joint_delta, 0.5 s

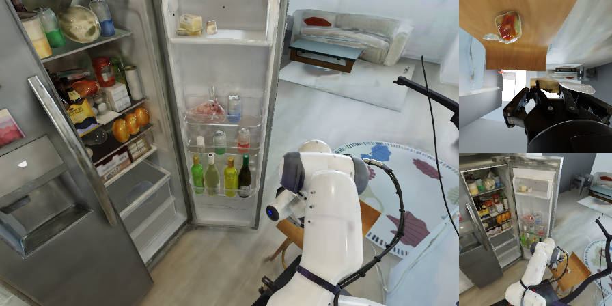R joints -50 58 -1 -102 -134 127 162, 359 -612 780, 2 -92 -39, 100 3 -3, 43. Camera 33 238 1756, 55 -51 -66, -68 -74 0

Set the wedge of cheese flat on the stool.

R435665558642438450506461
